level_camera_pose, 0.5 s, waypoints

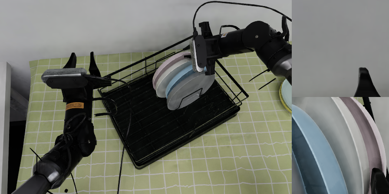R 128 534 401, -57 73 38, -17 -56 81, 16. L -158 451 320, -6 1 100, 100 2 6, 40. Camera 732, 0 91 42, 100 0 0
R532633350443573538483444581016 L460613330494501600600502506040

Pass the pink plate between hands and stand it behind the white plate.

R548616342444573539484444581040 L460613330494501600600502506039
